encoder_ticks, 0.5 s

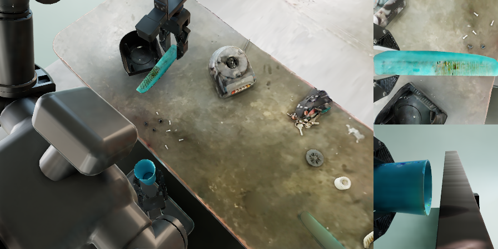R joints 35 -19 23 -79 3 -54 31, 120 15 -149, 47 88 -4, 88 -47 -3, 67. L joints 27 178 5 -82 38 -64 -38, 429 156 173, -6 -2 -100, -21 98 0, 39. Camera 94 -235 845, 26 26 -93, 70 -71 0
2450,1837,2311,1152,2081,1435,2402,67,2357,4076,2102,1118,2477,1320,1614,39

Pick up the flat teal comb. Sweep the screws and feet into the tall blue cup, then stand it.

2376,1890,2378,1228,2161,1420,2339,26,2357,4076,2102,1118,2477,1320,1614,0
